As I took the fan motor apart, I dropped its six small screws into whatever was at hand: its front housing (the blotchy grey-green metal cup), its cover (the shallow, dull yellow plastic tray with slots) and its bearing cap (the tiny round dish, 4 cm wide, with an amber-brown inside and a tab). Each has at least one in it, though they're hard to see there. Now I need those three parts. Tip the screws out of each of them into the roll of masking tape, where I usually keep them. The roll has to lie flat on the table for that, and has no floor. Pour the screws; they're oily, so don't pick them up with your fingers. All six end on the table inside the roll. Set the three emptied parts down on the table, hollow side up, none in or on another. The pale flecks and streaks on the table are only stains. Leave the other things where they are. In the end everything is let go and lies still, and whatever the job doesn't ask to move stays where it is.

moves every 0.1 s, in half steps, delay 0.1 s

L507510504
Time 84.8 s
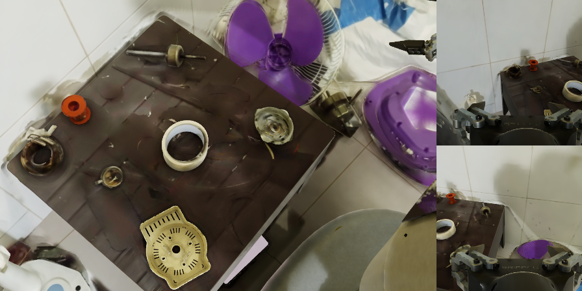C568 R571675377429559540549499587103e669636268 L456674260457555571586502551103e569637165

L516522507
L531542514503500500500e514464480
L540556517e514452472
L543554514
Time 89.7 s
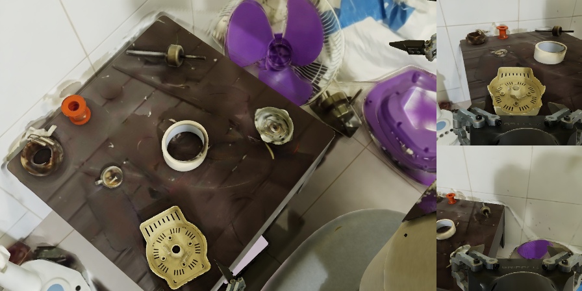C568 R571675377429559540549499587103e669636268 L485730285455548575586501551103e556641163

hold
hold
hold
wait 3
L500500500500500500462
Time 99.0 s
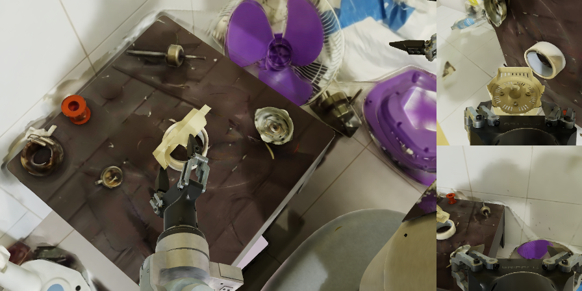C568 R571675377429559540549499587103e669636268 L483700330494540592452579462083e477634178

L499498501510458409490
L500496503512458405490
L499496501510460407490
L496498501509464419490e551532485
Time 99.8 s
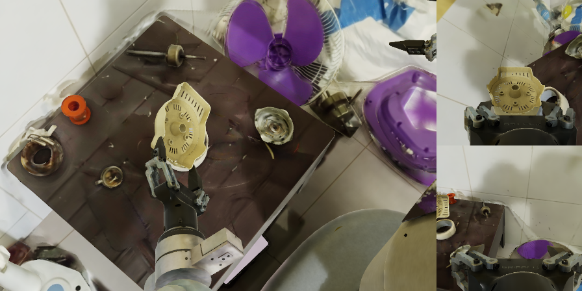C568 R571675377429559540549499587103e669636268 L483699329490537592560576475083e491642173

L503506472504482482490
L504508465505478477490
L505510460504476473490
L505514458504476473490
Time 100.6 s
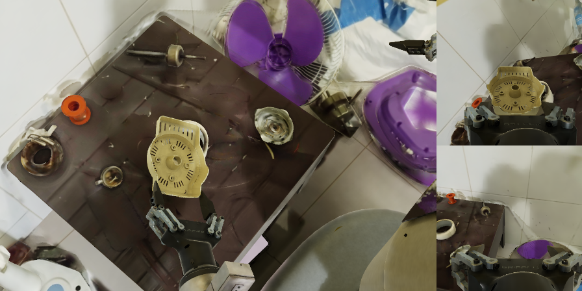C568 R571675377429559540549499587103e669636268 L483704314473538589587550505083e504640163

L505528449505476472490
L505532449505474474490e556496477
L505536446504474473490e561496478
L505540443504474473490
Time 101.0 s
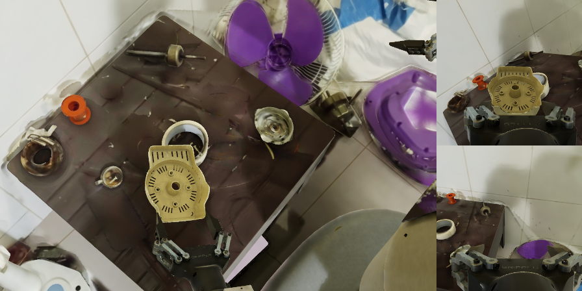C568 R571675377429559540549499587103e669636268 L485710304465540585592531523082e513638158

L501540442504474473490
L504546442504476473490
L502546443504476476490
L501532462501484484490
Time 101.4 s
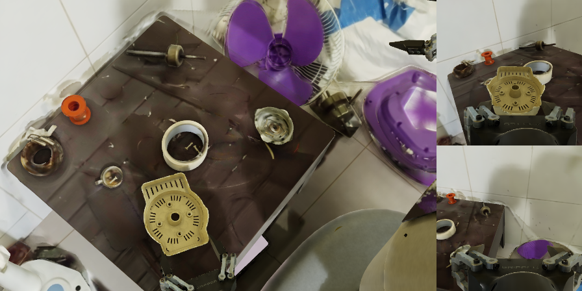C568 R571675377429559540549499587103e669636268 L485717292459544580591512540082e521636155

L501530473500490489490
L498530476501490490490
L501534476501490490490
L501526482501492493490
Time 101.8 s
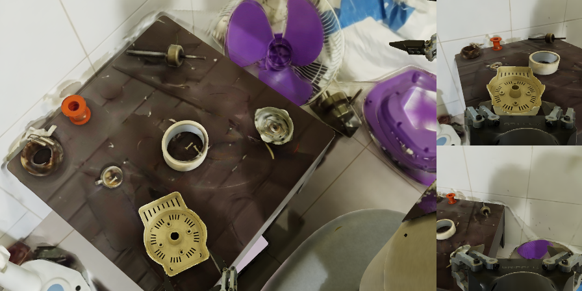C568 R571675377429559540549499587103e669636268 L485723287457547577588504547082e525636155

L500522489501496496490
L500520492500498497490
L499518493500498497490
L499514496e516508504
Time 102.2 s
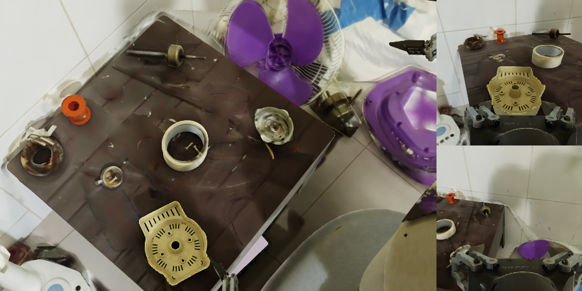C568 R571675377429559540549499587103e669636268 L485727285456548576587502549082e527637155

L500514497500498497490e516508504
L497512494
L499512496
L499512499
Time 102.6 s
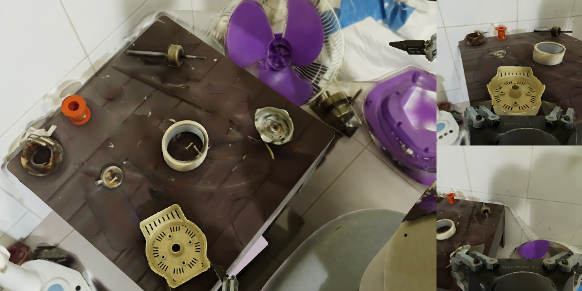C568 R571675377429559540549499587103e669636268 L485729285456549576587501550082e529638156

L499508501
hold
hold
hold
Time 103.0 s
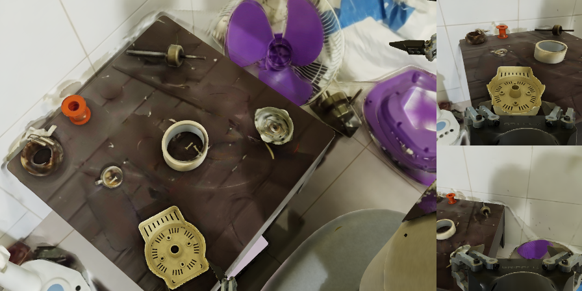C568 R571675377429559540549499587103e669636268 L485730285456548576587501550082e529638156

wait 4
L501500499500498500521
L501500499500498500521
L500500500500500500517
L500500500500500500505
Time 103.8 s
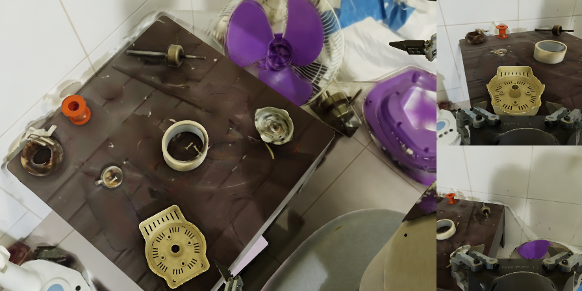C568 R571675377429559540549499587103e669636268 L485730285456548576586501550102e529639156

hold
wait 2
L500494497
L501488496
L507468487
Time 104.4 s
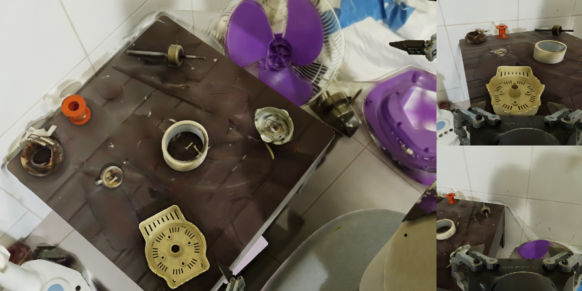C568 R571675377429559540549499587103e669636268 L486730284456548576587501550102e529637155

L508450480
L504440484500504500500
L497436492500510500500
L477448512501520501500
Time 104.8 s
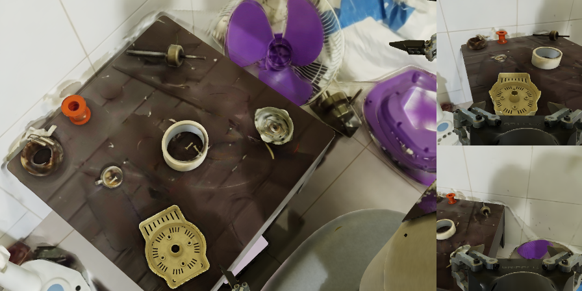C568 R571675377429559540549499587103e669636268 L486719281458549577588501547102e525630151

L464464529503526500500e441480498
L444480543501528501500e438502512
L437490547500528503500
L445496536500520503500
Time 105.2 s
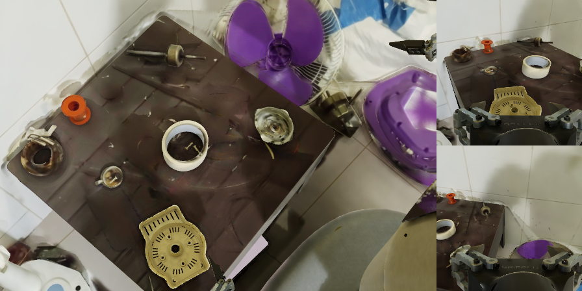C568 R571675377429559540549499587103e669636268 L479715288476549584596499528102e513627152

L448498536500522503500
L448500544500528503500
L448498536500520503500
L448504536500520503500
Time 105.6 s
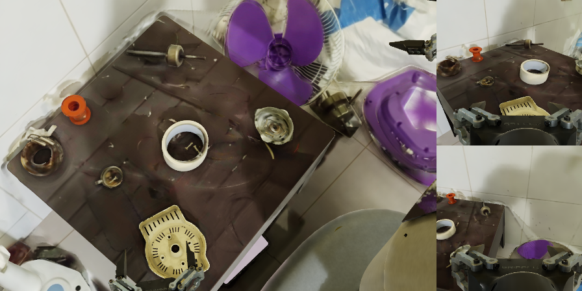C568 R571675377429559540549499587103e669636268 L470715296489548587599500512102e502631158

L450512543500528500500
L445508536500520503500
L444512535500518503500e469540551
L454522541500526500500
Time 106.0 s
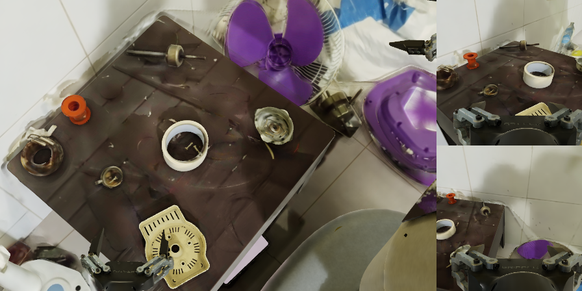C568 R571675377429559540549499587103e669636268 L463717303505548587600500494102e493637167

L447516537501520501500
L445516539500520503500
L451522539499524501500
L447516540501520501500
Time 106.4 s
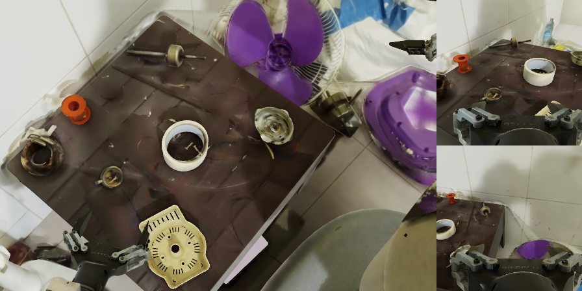C568 R571675377429559540549499587103e669636268 L455721311521548585597500476102e486644179

L463510523500508500500
L475510517500508500500
L482512519500512500500
L473510521500510500500
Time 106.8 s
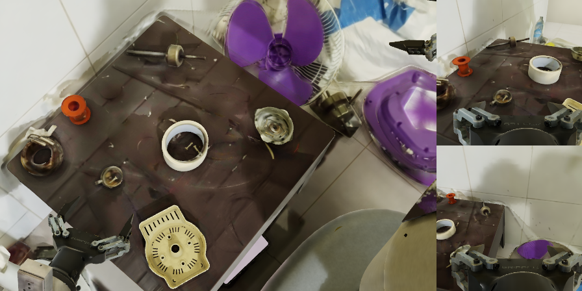C568 R571675377429559540549499587103e669636268 L449724315528548583595501468102e481647191

L478508517500508500500
L482506513500506500500
L489504509
L490504510500504500500
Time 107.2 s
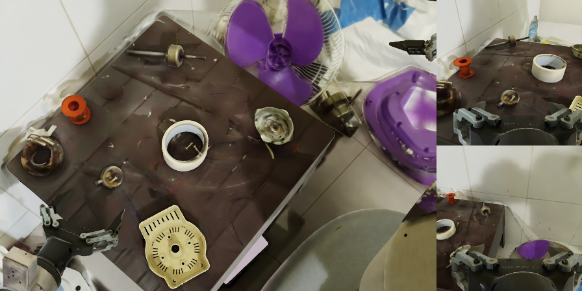C568 R571675377429559540549499587103e669636268 L446725317532548582593500464102e478649198

L493504510
L490504510500504500500
L492504509500506500500
L493502507
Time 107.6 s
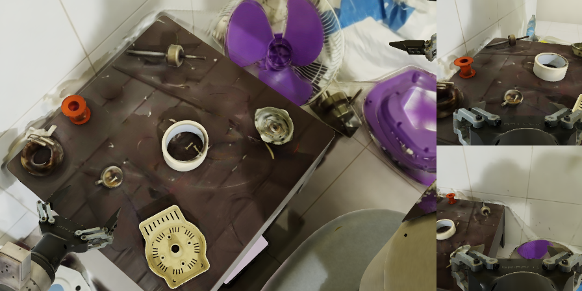C568 R571675377429559540549499587103e669636268 L444726319535548580592500460102e476649202

L496500504
hold
hold
hold
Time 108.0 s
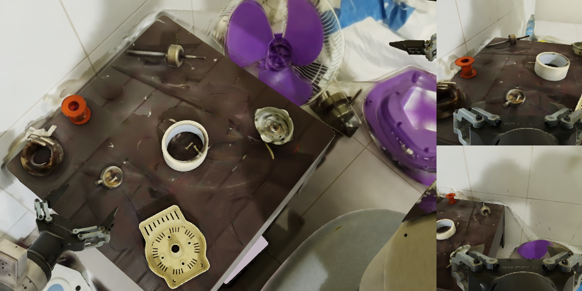C568 R571675377429559540549499587103e669636268 L444726319535548580592500460102e476649204

hold
hold
hold
L504508507500502500465
L507514515500502500465
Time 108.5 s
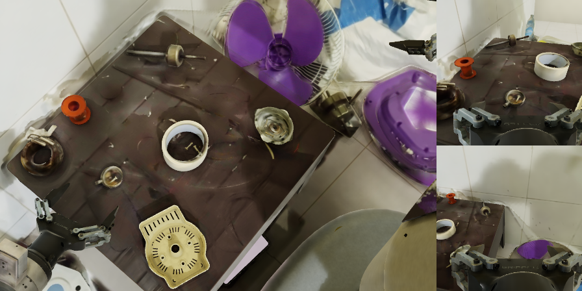C568 R571675377429559540549499587103e669636268 L444727320535548580591501459093e476650205

L512522525500500500474
L510524527500500500493
L509520520
L504516516
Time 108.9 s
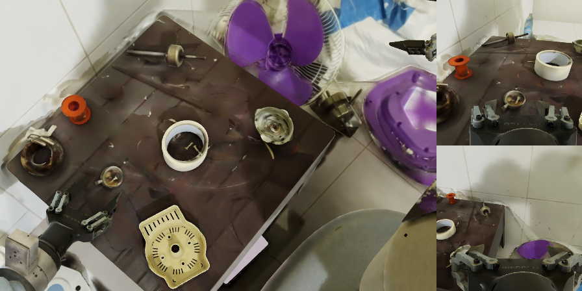C568 R571675377429559540549499587103e669636268 L447731325536548580591500458068e476652210

L503514514
L506512514
L503510511
L502510510
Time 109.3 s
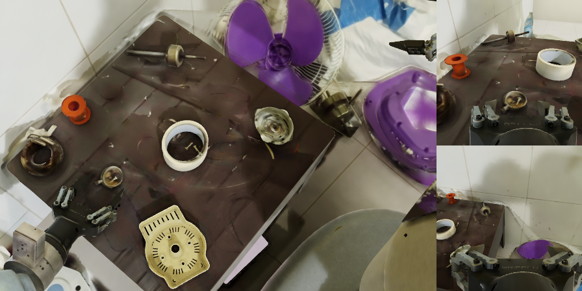C568 R571675377429559540549499587103e669636268 L448733327536548580591500458068e477653213

L502508510
L503508508
L503508508
L501506507
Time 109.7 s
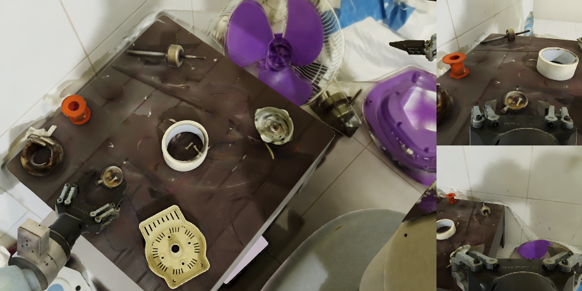C568 R571675377429559540549499587103e669636268 L449735329536548580591500458068e477653215

L499502504
hold
hold
hold
L500500500500500500460
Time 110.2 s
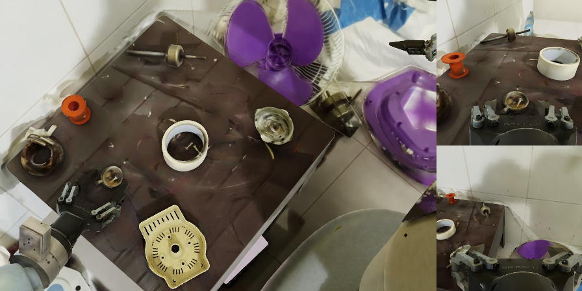C568 R571675377429559540549499587103e669636268 L449735329536548580591500459068e477653216

L500500500500500500460
L500500500500500500470
L500500500500500500485
L500500500500500500485
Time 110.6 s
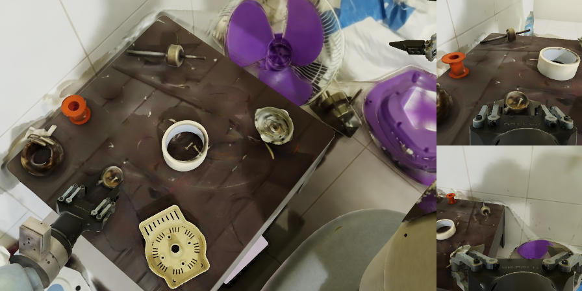C568 R571675377429559540549499587103e669636268 L449735329536548580591500459042e477653215

L500500500500500500485
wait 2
L500486500
L500470500
L499460499
L497460500
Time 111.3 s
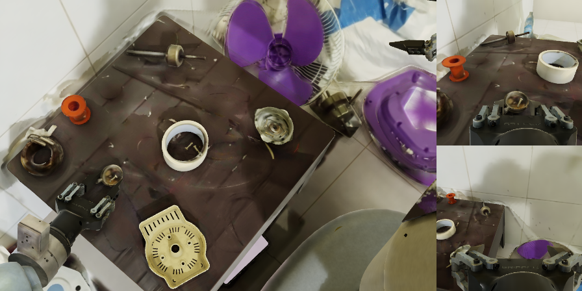C568 R571675377429559540549499587103e669636268 L449731329536549580591500459042e477653213

L499476501
L500490500
hold
hold
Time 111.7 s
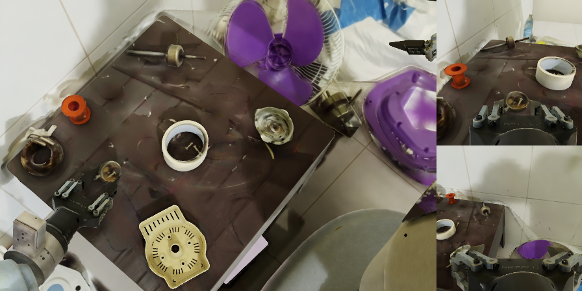C568 R571675377429559540549499587103e669636268 L449728330536548580591500458042e476652211

L496496499
L496496499
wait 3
L513496507500498500490
L524492515500494500490
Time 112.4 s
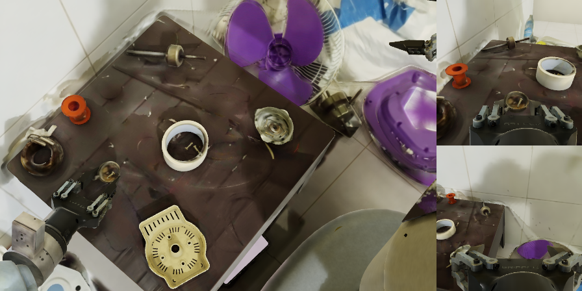C568 R571675377429559540549499587103e669636268 L449728330535549580591500460042e477652209

L547486526500492500490
L560482533501492501490
L560482530503494500490
L558486529503496503490
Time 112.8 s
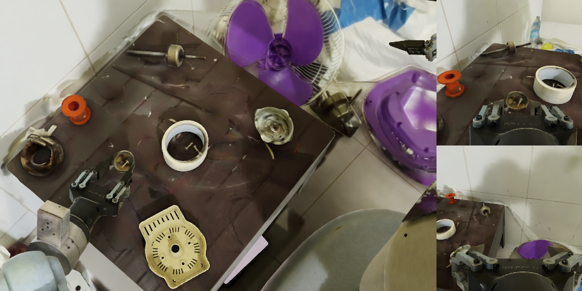C568 R571675377429559540549499587103e669636268 L458725335530548582594501466042e481654204

L561488535501496507490
L561488535501498507490
L564490535506504514490
L560496530506506523490e528516497
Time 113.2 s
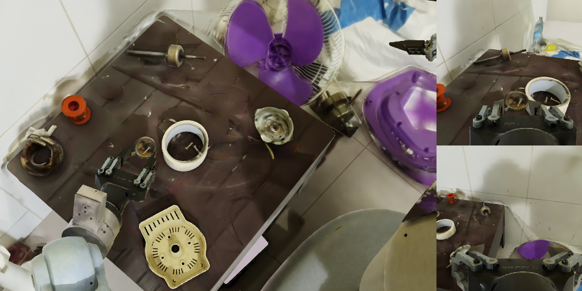C568 R571675377429559540549499587103e669636268 L467724342523549584594509468042e486656202

L547496521503506514490e523514500
L536492518504508518490
L524494518507512532490
L531494514509516534490
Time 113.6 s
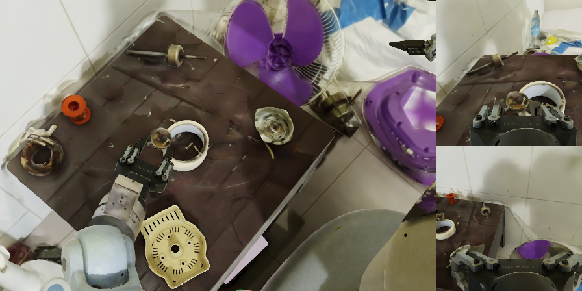C568 R571675377429559540549499587103e669636268 L474723346519550584589527464042e488657201

L521496507506516534490
L511494503505516535490
L510492504506516534490
L509492503506516534490
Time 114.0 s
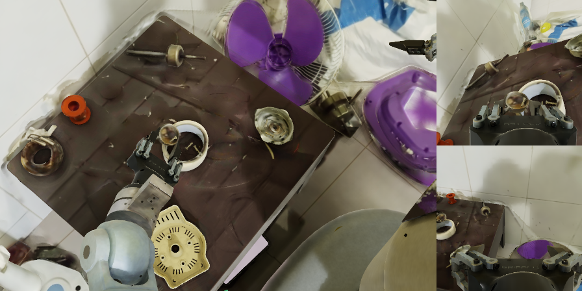C568 R571675377429559540549499587103e669636268 L477722346515551584575550456042e487656200

L509494503505516535490
L510492504505518535490
L510492504506518534490
L509494503507516535490
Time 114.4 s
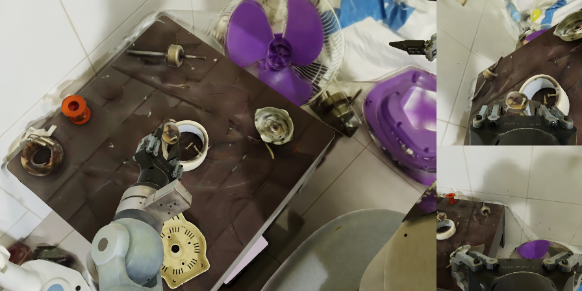C568 R571675377429559540549499587103e669636268 L477721347512552585554568451042e485654198

L510498501507516535490
L513498501506516534490
L511498500505516535490
L510498501506514534490e503500494
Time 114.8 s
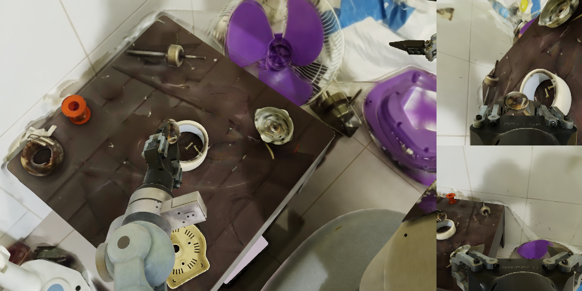C568 R571675377429559540549499587103e669636268 L478721347507550586528582450042e484653197

L511498500506514534490e506502494
L514502500506514534490
L514500500506514534490
L511504497505514535490
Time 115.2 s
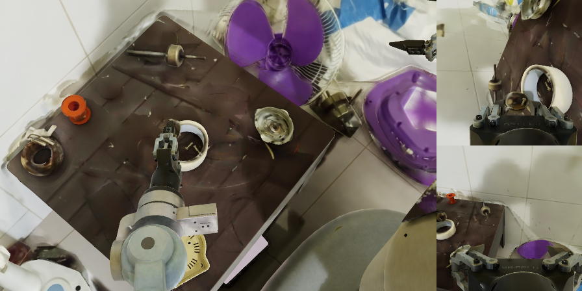C568 R571675377429559540549499587103e669636268 L479721347503548588501588452042e483652196

L510502498503514537490
L511500500502514535490
L511498500503512537490
L510498498505512535490
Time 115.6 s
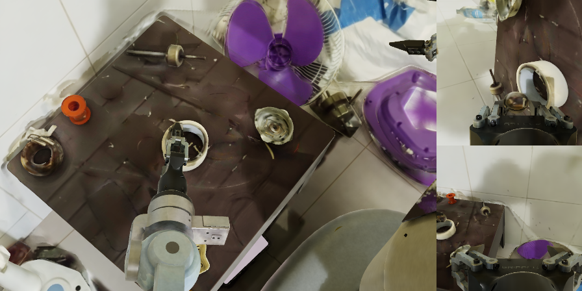C568 R571675377429559540549499587103e669636268 L480721346498546589472585456042e482651196

L513502498505512535490
L508502500505510532490
L510504498505510530490
L507506499503506523490
